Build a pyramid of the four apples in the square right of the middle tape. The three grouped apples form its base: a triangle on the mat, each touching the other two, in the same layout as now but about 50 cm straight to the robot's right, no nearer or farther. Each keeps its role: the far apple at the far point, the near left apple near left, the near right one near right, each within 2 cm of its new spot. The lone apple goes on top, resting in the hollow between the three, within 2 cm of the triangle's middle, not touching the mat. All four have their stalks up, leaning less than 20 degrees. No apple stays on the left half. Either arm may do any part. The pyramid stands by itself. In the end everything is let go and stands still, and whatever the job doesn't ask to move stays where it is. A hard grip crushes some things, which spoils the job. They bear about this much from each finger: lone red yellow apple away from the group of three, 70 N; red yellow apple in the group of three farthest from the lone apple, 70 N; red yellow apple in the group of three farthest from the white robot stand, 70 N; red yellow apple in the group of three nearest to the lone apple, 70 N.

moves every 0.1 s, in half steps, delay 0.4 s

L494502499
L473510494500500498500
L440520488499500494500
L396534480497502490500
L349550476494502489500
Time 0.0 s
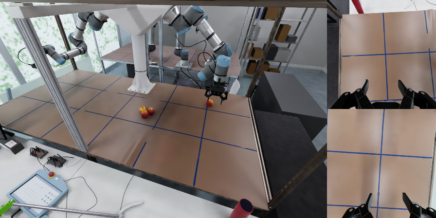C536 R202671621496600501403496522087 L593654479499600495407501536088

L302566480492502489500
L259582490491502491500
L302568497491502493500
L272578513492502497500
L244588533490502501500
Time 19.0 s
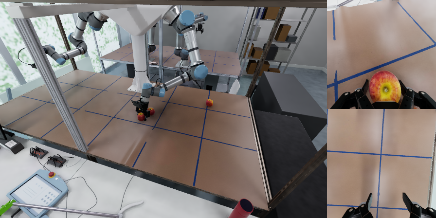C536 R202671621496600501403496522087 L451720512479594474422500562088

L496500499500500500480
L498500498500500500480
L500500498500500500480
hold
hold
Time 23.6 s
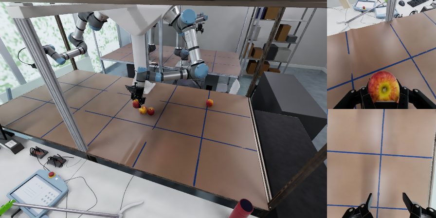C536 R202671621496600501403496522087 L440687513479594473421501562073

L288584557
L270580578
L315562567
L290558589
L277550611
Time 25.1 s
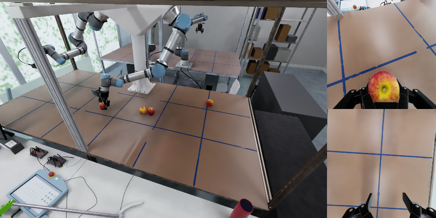C536 R202671621496600501403496522087 L354713546480594473422501562073

L481496523
L490498514
L495500509
L497500506
L499500504
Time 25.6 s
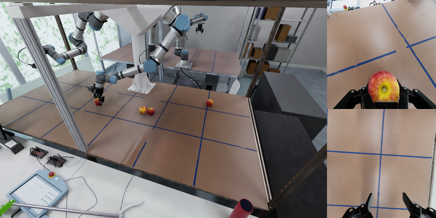C536 R202671621496600501403496522087 L339712560480594473422501563073

hold
hold
hold
hold
L500510500
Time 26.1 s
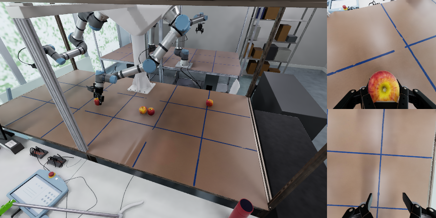C536 R202671621496600501403496522087 L338712561480594474422501563073

L500518500500500502490
L500528498
L500534498
L500534498
L500532500
L500526500
L500522500
L500514500500500500515
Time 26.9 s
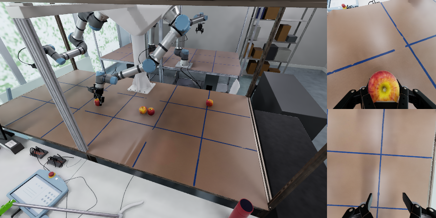C536 R202671621496600501403496522087 L338715561479594474422500563073

L500508500500500500515
L500504500500500500515
L502502500500500500515
L502488500500500500514
L502476500
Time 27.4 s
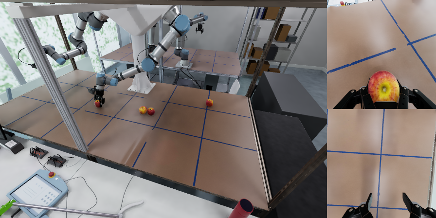C536 R202671621496600501403496522087 L338718561479594474422500563073

L502450500
L506428497
L507398495
L511374490
L521360489
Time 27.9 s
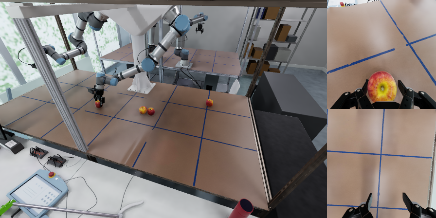C536 R202671621496600501403496522087 L338716561478594474422499563088

L527350488
L539348487
L546348486
L554348485
L562350483
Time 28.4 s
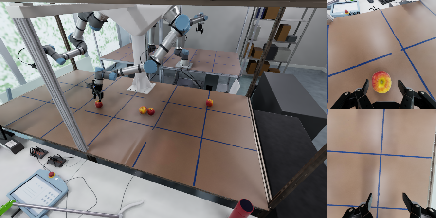C536 R202671621496600501403496522087 L338699561478594474422499563088

L550388485
L539424489
L525458491
L515480494
L509492495
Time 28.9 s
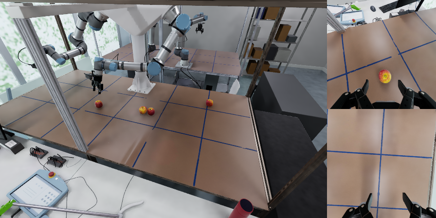C536 R202671621496600501403496522087 L345677560478594474422499563088

L507498495
L505500495
L503502495
L501502496
hold
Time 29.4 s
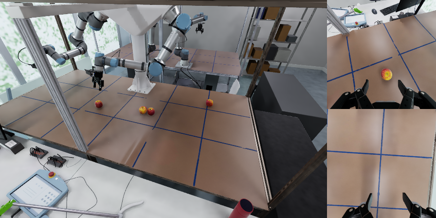C536 R202671621496600501403496522087 L347671559478594474422499563088

hold
hold
hold
hold
hold
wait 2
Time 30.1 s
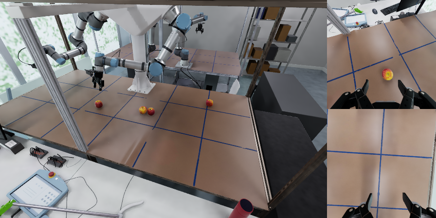C536 R202671621496600501403496522087 L348671558479594474422500563088

hold
L508506497
L534526483502508500500
L574556464504516497500
L625592439507526495500
L678618417511536492500
L731632404513546492500
L693604423511538494500
L728600423512544496500
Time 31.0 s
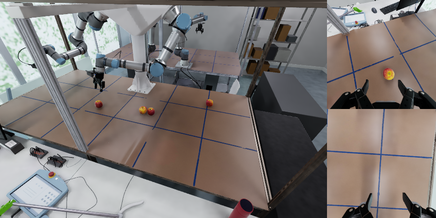C536 R202671621496600501403496522087 L353676556478594475424500566088

L758590427514548498500
L712566443510538499500
L745558449512544500500
L765542458512548502500
L714530471510538503500
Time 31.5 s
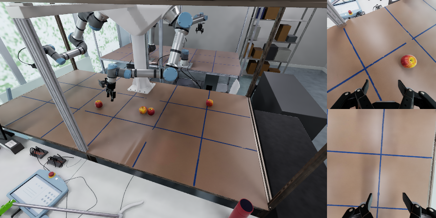C536 R202671621496600501403496522087 L380692545477596485438498579088

L731516479510542503500
L733504491509542505500
L732494501509542507500
L711486508509538507500
L665484510507530505500
